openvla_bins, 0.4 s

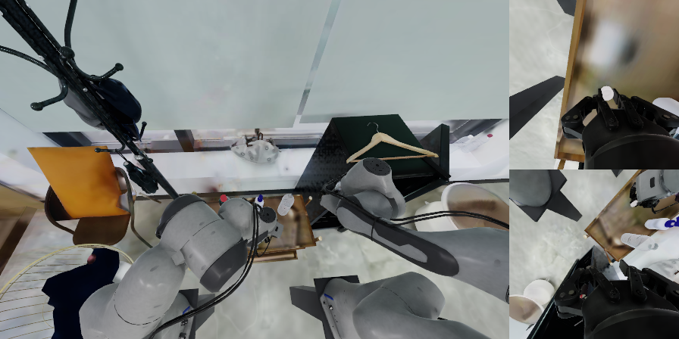R 322 166 794, -4 51 86, -77 -56 30, 56. L 40 356 1022, -4 51 86, -36 -81 47, 30. Camera 1737, 4 -51 -86

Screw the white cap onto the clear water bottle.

128 128 128 128 128 128 163 128 129 128 127 127 128 0
